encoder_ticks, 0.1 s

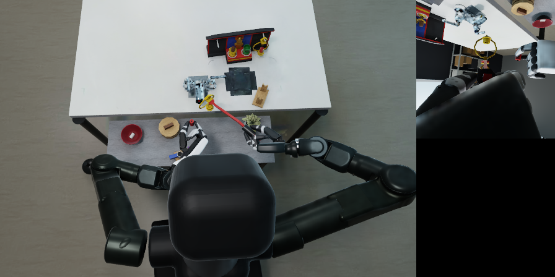R joints -75 -88 91 -33 -121 15 -25, 341 -168 278, 69 57 -44, -68 73 -12, 21, tips -32 64 206, -23 102 200, -28 70 135, -50 80 129, -71 91 124. L joints -52 30 -87 -36 142 -26 -61, 413 24 206, 100 -1 -5, -1 -100 -6, 13, tips 14 67 212, 7 102 208, 19 64 148, 41 72 143, 64 83 142. Camera 33 -11 1188, 30 -2 -95, -6 -100 0
1196,1049,3088,1673,667,2217,1758,21,-32,64,206,-23,102,200,-28,70,135,-50,80,129,-71,91,124,1456,2389,1060,1634,3660,1756,1352,13,14,67,212,7,102,208,19,64,148,41,72,143,64,83,142

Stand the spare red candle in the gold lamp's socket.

1196,1049,3088,1673,667,2217,1758,0,-31,64,206,-23,102,200,-28,70,135,-50,80,129,-71,91,124,1387,2308,981,1710,3628,1754,1268,0,14,67,212,7,102,208,19,64,148,41,72,143,64,83,142
